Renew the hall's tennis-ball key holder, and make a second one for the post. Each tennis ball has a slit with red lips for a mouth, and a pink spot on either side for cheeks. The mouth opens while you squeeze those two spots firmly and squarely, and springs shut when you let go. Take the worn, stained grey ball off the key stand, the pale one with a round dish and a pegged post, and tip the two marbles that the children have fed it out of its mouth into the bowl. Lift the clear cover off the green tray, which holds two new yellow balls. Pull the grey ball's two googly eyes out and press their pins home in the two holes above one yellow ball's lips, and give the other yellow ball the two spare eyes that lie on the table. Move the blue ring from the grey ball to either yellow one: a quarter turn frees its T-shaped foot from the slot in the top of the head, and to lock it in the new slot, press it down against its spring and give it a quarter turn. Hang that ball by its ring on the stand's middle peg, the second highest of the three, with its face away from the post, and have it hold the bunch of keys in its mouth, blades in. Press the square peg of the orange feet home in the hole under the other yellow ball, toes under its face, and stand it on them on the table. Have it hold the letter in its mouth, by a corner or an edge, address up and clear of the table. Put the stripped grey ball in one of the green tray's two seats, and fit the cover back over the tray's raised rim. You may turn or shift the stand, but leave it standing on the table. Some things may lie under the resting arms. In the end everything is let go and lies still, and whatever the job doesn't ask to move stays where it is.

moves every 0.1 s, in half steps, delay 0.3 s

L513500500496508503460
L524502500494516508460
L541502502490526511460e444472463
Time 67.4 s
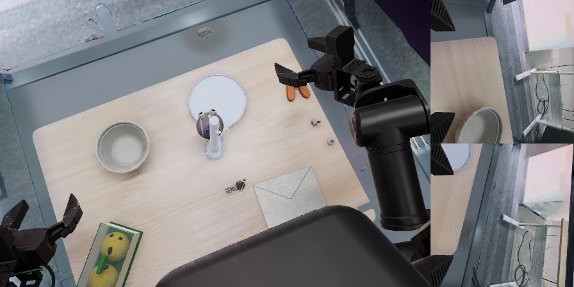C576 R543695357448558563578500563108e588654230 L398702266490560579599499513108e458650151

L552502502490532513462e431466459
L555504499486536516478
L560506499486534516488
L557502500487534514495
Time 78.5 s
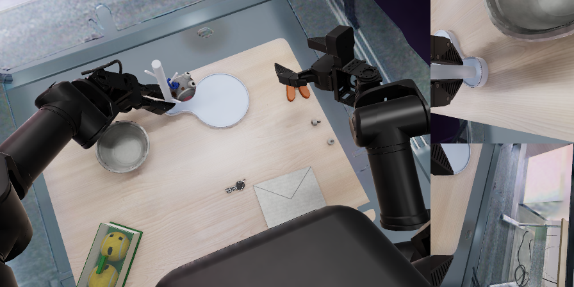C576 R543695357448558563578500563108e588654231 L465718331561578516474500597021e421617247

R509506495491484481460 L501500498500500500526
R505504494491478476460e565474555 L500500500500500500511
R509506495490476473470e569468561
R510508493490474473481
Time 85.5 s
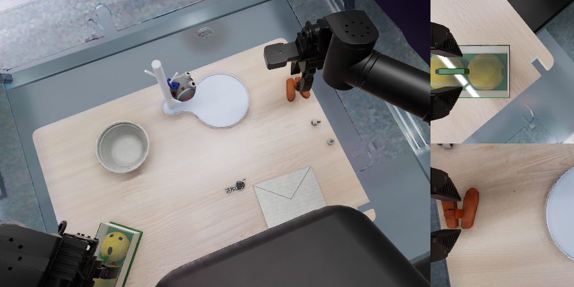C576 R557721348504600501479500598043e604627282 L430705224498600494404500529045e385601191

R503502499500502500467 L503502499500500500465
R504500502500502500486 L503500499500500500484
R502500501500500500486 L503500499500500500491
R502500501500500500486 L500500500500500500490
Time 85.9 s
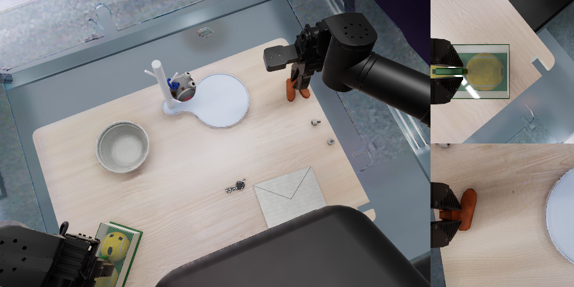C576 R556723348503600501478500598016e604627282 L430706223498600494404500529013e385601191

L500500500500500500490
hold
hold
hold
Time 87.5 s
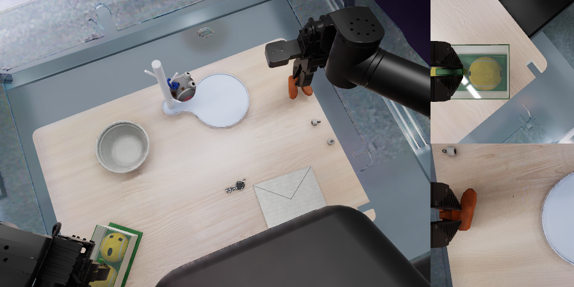C576 R556715347503600500476500597016e606625282 L431697222498600493404501528010e384598189

R467504462500478500490 L491480515502496501490
R457502456502472501490 L485484522500492500490
R458502454502474501490 L482486525502494501490
R460502453500474500490 L472494536500490500490
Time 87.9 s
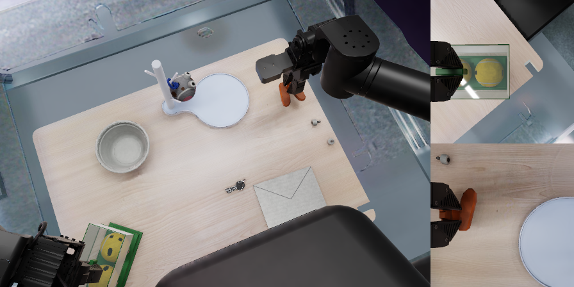C576 R549714340503600502462499592016e608625281 L431687223499600493404501528010e384595186

R453502449500470500490 L464502549498482499490
R457502456500474500490 L464504549500482500490
R459500461502476501490 L462502549500482500490
R457498460502476501490 L457502555500480500490
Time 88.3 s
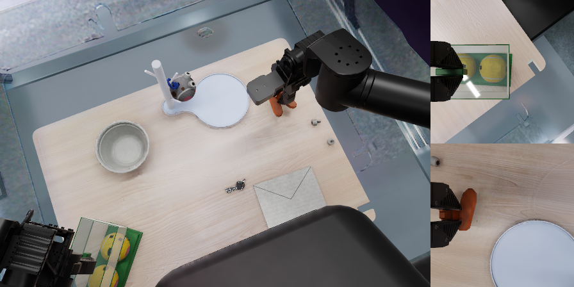C576 R541714332502600504445498584016e608625281 L427686228500600492402501521010e384594188

R451500453502474501490 L451504563502478501490e502512525
R450500455502472501490 L452502561502478501490e503514526
R453500454500472500490 L453502558500476500490
R454500457500472500490 L452500560502476501490
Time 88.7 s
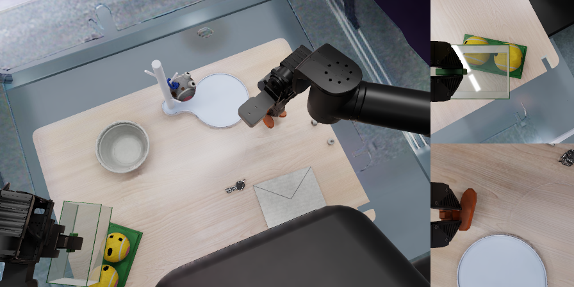C576 R533714323502600505432497573016e607626280 L419687238501600491400502507011e384594193

R449500454500470500490 L451498559502478501490
R444500450500468500490 L450496560504478502490
R452498460499474502490 L462496549504484502490
R452498460499474502490 L468500540504486502490
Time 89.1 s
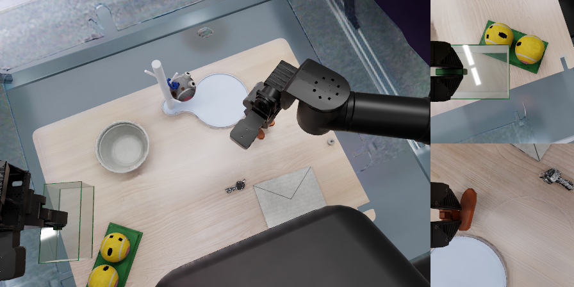C576 R524714315501600506419497558016e604628281 L409688249502600492400501490011e384596198

R448498456500470500490 L471506539502486501490
R455500459500474500490 L475506530502490501490
R456500462500474500490 L486522520502494501490
R450500457501470498490 L492540512
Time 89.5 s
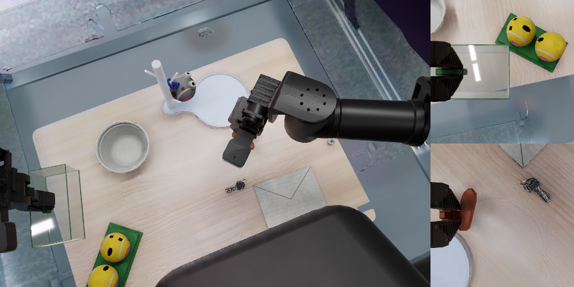C576 R515714306500600506409497541016e599631282 L402688258502600493402500479011e385596203

R454498461500476500490 L499538506
R453498463500474500490 L500540504
R451500459500470500490 L502548505
R453500463500474500490 L502540501
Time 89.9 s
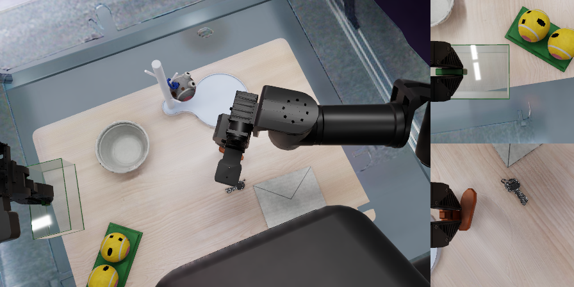C576 R506715298499600505403498523016e593633283 L399694261501600494403500475011e386598207

R457500465499474497490e456496519 L502534501e507524503
R449500459499470497490e446496521 L500534504e508526506
R454498466500474500490 L505528503
R459498465500476500490 L503512504
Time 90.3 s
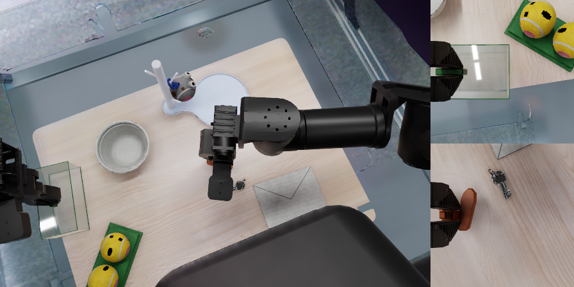C576 R497715290499600504400499504016e585635284 L398703261501600494403500475011e387601208

R459500465500476500490 L502500505
R465498471500480500490 L500496504
R474506479500486500490 L500496504
R477514483500486500490e468492512 L500498504
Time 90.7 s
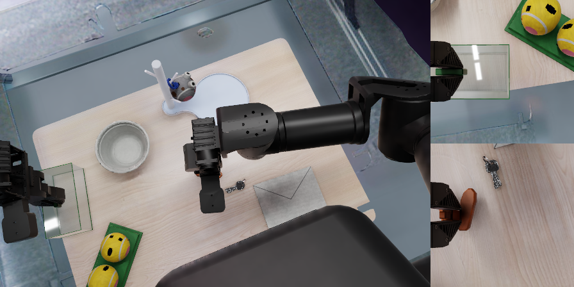C576 R489715283499600504401500486016e577635287 L399708261502600493403500475011e388605209

R480512482500488500490e473490512 L500498504
R490512493501494498490 L500496504
R495516497 L500496504
R498516499 L500498504
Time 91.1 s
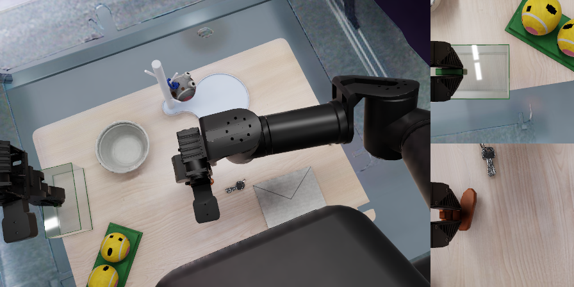C576 R484717278499600503403500476016e570635288 L399708261502600494403500475011e388605209

R499514497 L500498504
R497516496 L500496504
R498516495 L502496505
R498514495 L502496505
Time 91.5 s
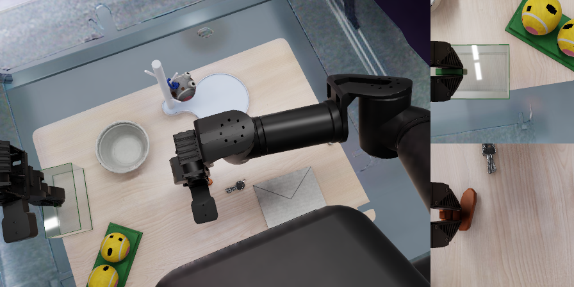C576 R483720278500600503403500475016e568635288 L399708261501600494403500475011e388605209

R498508495 L502496505
R498502495 L500498504
R497500496 L500498504
R497500496
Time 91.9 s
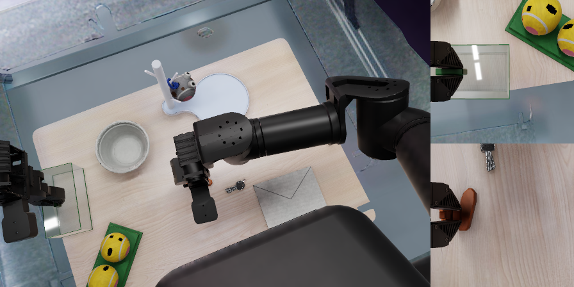C576 R483722278500600503403501475016e568635288 L399708261501600493403500475011e388605209

R497500496
R497500496
R497500496
hold
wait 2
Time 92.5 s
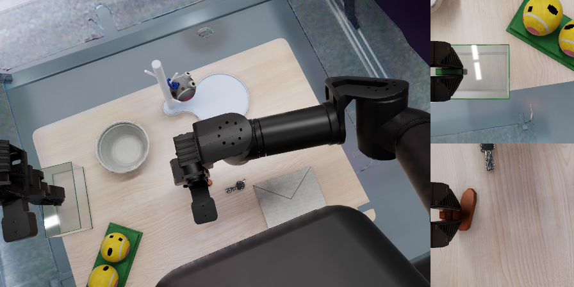C576 R483722278500600503403500475016e568635288 L399707262502600494403500475011e388605209

R500500500500500500528 L500500500500498500535
R500500500500500500528 L500500500500498500535
R500500500500500500523 L500500500500500500530
R500500500500500500510 L499500497500500500513
hold
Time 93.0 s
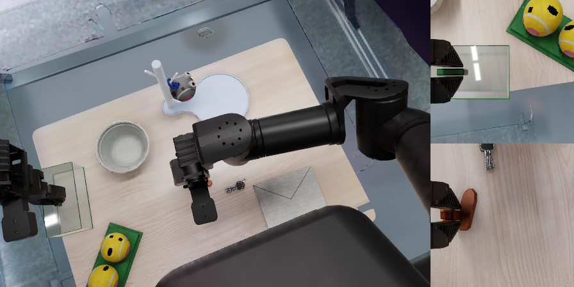C576 R483722278500600503403500474026e568635288 L399707262502600494403500475023e388605209

hold
hold
hold
hold
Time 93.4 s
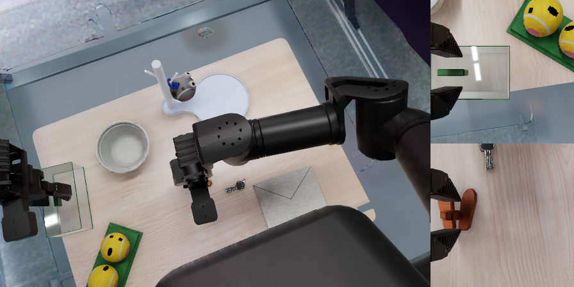C576 R483722278500600503403500474042e568635288 L399707262502600494403500475044e388604209

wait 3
R500474500 L500482500
R500450500 L500462500
R498434514504496506500 L510462493502506501540
R499434526507492510500 L520474485502510501540
R501446540510486511540 L540494470501518498538
R501460551513480515540 L552508460504522497520
R500476542510486511540 L541510468502516496509
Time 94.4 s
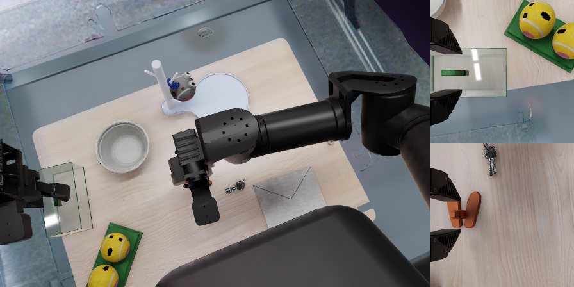C576 R483713278497600504404499472042e570633290 L400701260502600494403500476063e387602206

R502478538508490511523 L541510468502518496500
R499474539511486514511 L547514465504522500500
R504472548514484513500 L559516454505524498500
R502472547511482514500e529464518 L557518454505524498500
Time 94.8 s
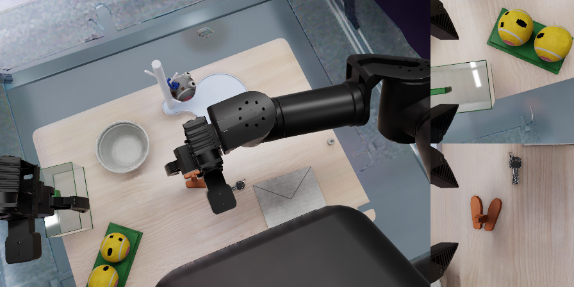C576 R483706285488599510408493461085e576628294 L408702254502600496401502489092e386602201

R501470549511482514500 L555522453507524499500
R504474548512484512500 L554522455507522499500
R503476546512482512500 L555522453509522500500
R501474549512478512500 L555524453511524501500
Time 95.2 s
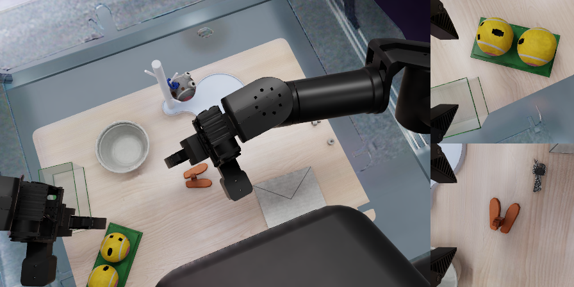C576 R482701293476596515415487448092e581622297 L418706246502600500400502505092e386603195

R502478543509484509500 L546520458507518499500e505514471
R500480547510480511500 L541516464505514498500e505514476
R499480550511472514500 L538516471509514500500
R503484559513470510500 L528510478504510500500
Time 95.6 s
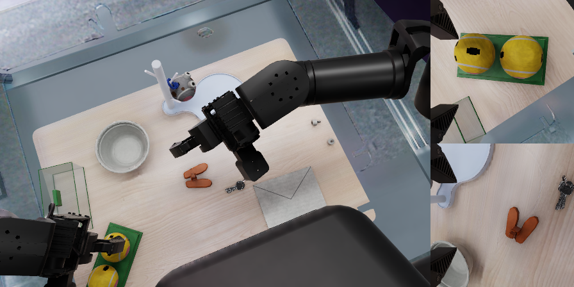C576 R482697301465592517425484435092e586616299 L428710238502600507402500521092e386605190

R498486556512470508500 L514504484
R496494551511468505500
R498498547509466504500
R497504540508466502500
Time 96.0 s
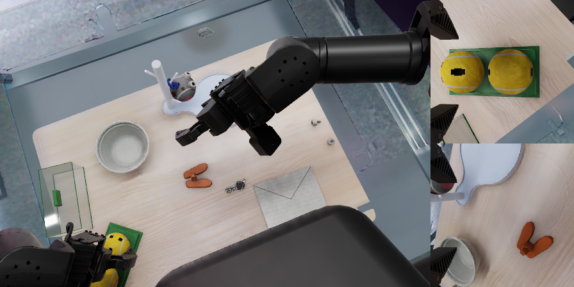C576 R482694309454587514443483420092e589611301 L434713233502599511404499528092e386607186

R495506540508466502500
R493506534508466502500
R495508535509466500500
R495508535507464499500
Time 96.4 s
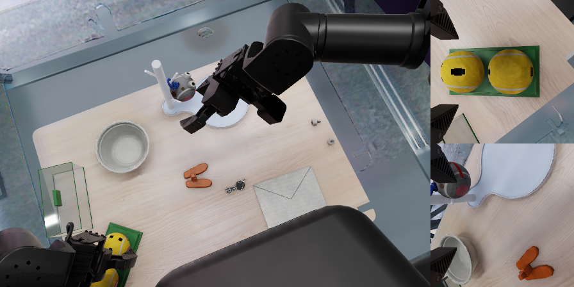C576 R481695317448585506466486407092e586607303 L434713233502599511404499529092e386607186

R492508536506466501500
R493508539508466502500
R495510535509466500500
R495510535509466500500
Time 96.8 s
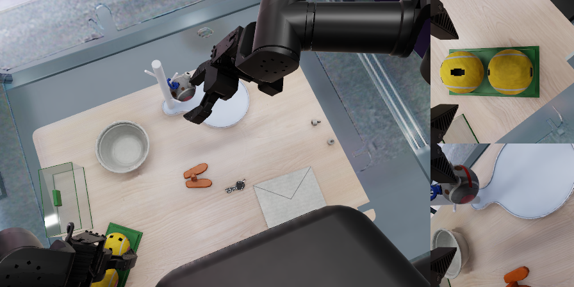C576 R479697323447585496491490401092e581603306 L434713233502599511404499529092e386607186

R492508532506468501500
R495506524504480500500
R498508519504484500500
R500508515504484500500
